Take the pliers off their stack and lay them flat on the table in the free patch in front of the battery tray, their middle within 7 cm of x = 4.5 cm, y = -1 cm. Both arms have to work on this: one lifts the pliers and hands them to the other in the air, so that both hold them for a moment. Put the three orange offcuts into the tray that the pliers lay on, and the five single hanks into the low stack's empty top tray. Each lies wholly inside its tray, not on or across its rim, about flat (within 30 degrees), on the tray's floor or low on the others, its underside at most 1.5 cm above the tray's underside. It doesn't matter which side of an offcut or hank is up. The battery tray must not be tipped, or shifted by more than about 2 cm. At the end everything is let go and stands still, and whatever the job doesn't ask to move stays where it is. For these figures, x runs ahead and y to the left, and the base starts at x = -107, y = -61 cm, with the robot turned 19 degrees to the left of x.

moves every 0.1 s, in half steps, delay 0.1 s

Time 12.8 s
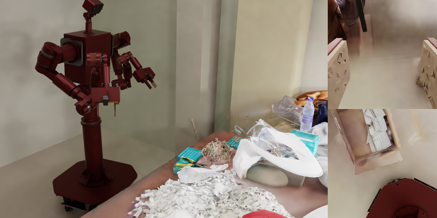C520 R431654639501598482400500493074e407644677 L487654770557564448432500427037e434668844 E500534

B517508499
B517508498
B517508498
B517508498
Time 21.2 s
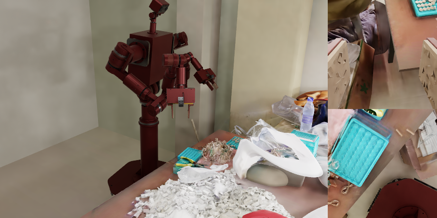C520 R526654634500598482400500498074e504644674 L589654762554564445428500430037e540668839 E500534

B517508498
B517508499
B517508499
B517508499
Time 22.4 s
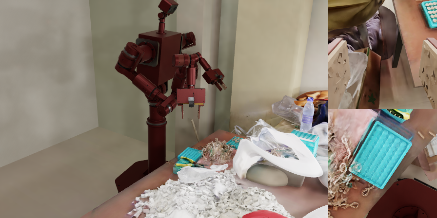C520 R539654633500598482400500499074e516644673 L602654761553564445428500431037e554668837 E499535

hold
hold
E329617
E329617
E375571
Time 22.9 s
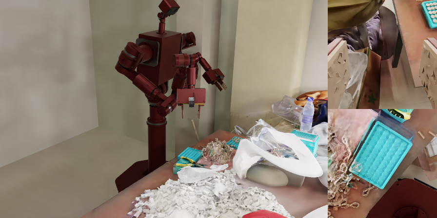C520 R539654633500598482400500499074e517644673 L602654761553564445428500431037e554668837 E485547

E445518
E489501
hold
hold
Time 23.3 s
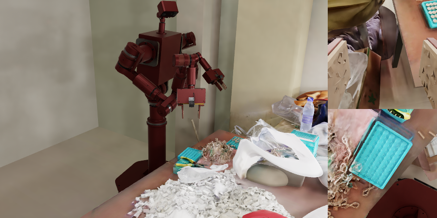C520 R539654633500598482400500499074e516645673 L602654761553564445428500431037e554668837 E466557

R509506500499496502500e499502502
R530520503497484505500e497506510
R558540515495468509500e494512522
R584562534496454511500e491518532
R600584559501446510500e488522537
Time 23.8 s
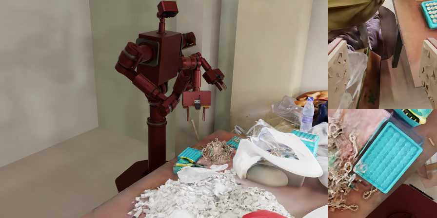C520 R548660635499598479402496483074e516646676 L602654761553564444428500431037e554668837 E466557

R606604588505444507500e486524540
R600618616510446506500e483524543
R583624637518450505500e484522541
R559620644520458505500e484518539
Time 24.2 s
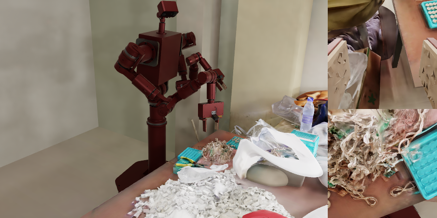C520 R570683656502599485417493445074e513651684 L602654761553564444428500431037e554668837 E466557

R535604633520468505500e485516535
R517580608517478503500e488512525
R506546566511488501500e492508514
R502518524e497502505
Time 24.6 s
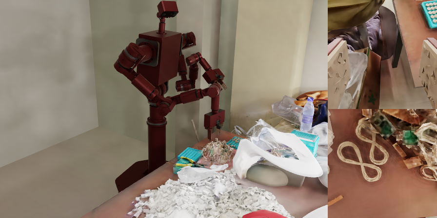C520 R577703681501600498431499428074e510654691 L602654761553564444428500431037e554668837 E466557

R501502503
hold
hold
hold
R499502502500502500463
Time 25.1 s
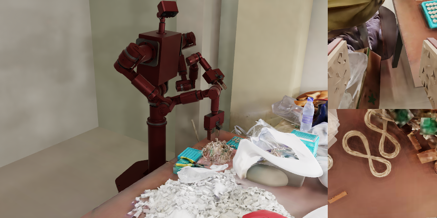C520 R577705683500600499432499427074e509654692 L602654761553564444428500431037e554668837 E466557

R498504503500502500463
R498506503500500500488
R498506503
R496504502e494506487
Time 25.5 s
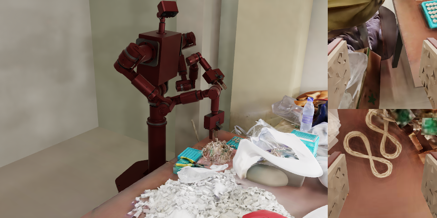C520 R577705683500600499432500427039e509654691 L602654761553564444428500431037e554668837 E466557

R496502502e495506484
R497504501
R498504503500502500500
R496504502
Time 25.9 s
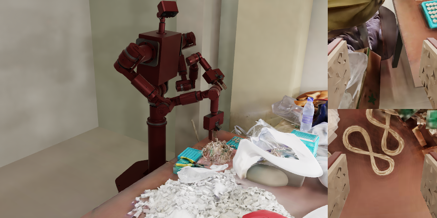C520 R576706684500600500431500427038e508655690 L602654761553564445428500431037e554668837 E466557

R496506502
R498506503500502500500
Re496504486
R497502501e496504484
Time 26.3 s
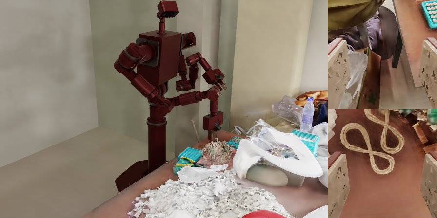C520 R576707685500600500431500428038e508656690 L602654761553564445428500431037e554668837 E466557

R497504501
R496506502
R496506502500502500500
R496504502
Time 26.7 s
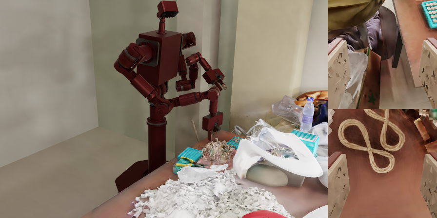C520 R575708685500600500430500428038e507657689 L602654761553564445428500431037e554668837 E466557

R498504503
R498504503e495504488
R496504502500502500500e495504485
R497504501
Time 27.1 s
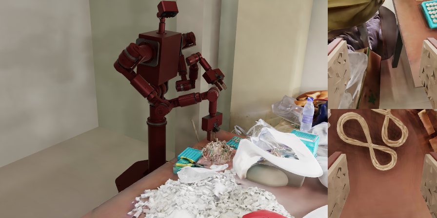C520 R574709686500600500430500429038e506657688 L602654761553564445428500431037e554668837 E466557

R496506502
R496506502500502500500
R499502502
R498502503
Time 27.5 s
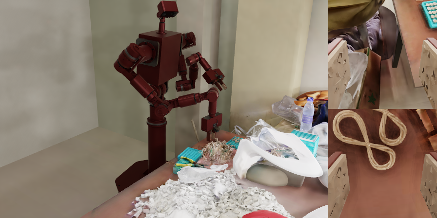C520 R574710686500600500429500429038e505658688 L602654761553564445428500431037e554668837 E466557

R498504503
R496506502500502500500
R496506502e494504490
R498504503e495504488
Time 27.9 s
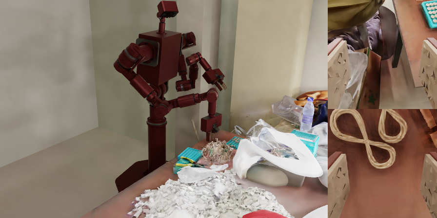C520 R573711687500600500429500430038e505658688 L602654761553564445428500431037e554668837 E466557

R499502502
R499504502
R497506501
R497506501
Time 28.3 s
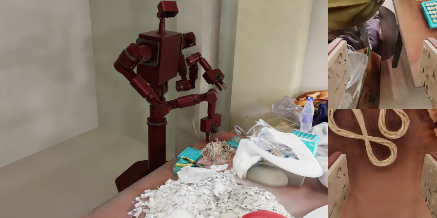C520 R573711687500600500429500430038e504659687 L602654761553564445428500431037e554668837 E466557

R499506502500502500500
R499506502
R500506500
R500506500
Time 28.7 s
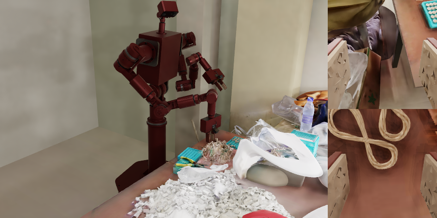C520 R573712687501600500428500430038e504659687 L602654761553564445428500431037e554668837 E466557

R500506500
R500508500e495502488
R500508500e496502486
hold
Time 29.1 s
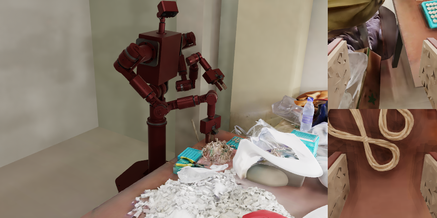C520 R573714687500600500428500430038e503659686 L602654761553564445428500431037e554668837 E466557

R500502500
R499504502
R499506502
R500504500
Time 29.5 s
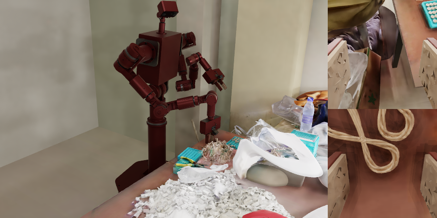C520 R573715687500600500428500430038e503660685 L602654761553564445428500431037e554668837 E466557

R500504500
R500506500
R500504500
R500504500
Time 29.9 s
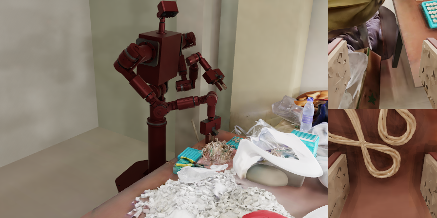C520 R573716687501600500428500430038e503660685 L602654761553564445428500431037e554668837 E466557

R500504500
R500504500
R499504502
R499504502
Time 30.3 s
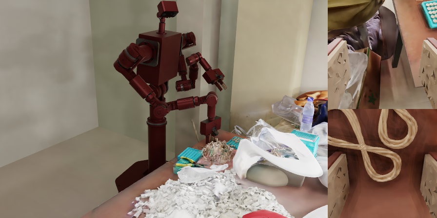C520 R573716687501600500428500430038e503660685 L602654761553564445428500431037e554668837 E466557

R500506500e499502490
R500506500e498502487
R500500500
R500500500
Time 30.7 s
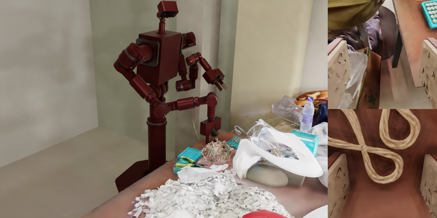C520 R573717687501600500428500431038e503660684 L602654761553564444428500431037e554668837 E466557

hold
hold
R500500500500500500462
R500500500500500500462
R499500502500500500486
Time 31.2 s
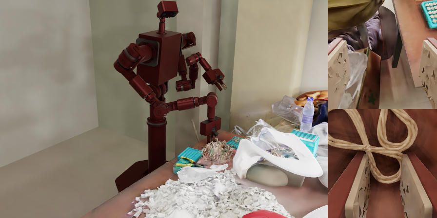C520 R573717687501600500428500431015e503660684 L602654761553564444428500431037e554668837 E466557

R500500500500500500486
R500500500500500500486
R492468493500504500490
R487438486500508500490
R467430461500518500490
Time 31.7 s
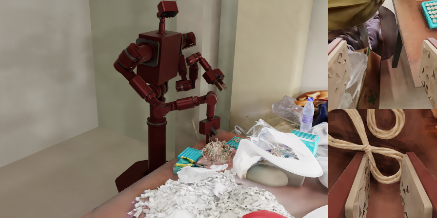C520 R571714686500600500427499432015e502660683 L602654761553564444428500431037e554668837 E466557

R448430438500530500490
R447440440500530500490
R455448446500524500490
R476472470500512500490
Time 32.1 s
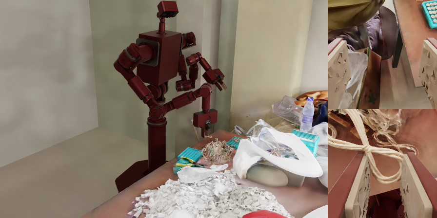C520 R562699675500600500415500447015e500661677 L602654761553564445428500431037e554668837 E466557

R493494492
hold
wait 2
R479516472502514501490e478510490
R430546405503544499490e425530466
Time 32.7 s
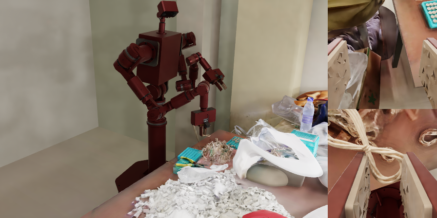C520 R559697671500600500412500452015e496661674 L602654761553564445428500431037e554668837 E466557

R385560354498564499490e385538451
R394544375496552502490e404526459
R451518449499520502490e459508483
R490504490
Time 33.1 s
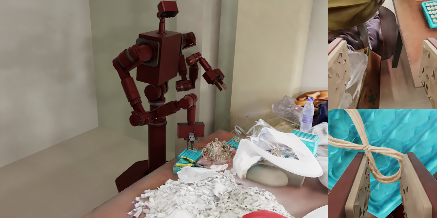C520 R539707648499600500401499486015e480667667 L602654761553564444427500431037e554668837 E466557

hold
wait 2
R500506504498494499490
R499514506498488499490
R498516503500492500490
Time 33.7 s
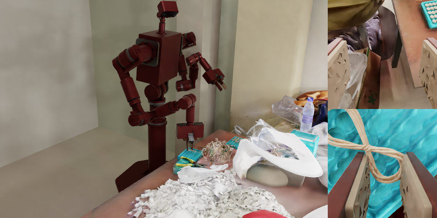C520 R540707648501600499401501484015e479667667 L602654760553564444427500431037e554668837 E466557

R500514500
R500508500500500500514
R499502502500500500514
R500500500500500500505
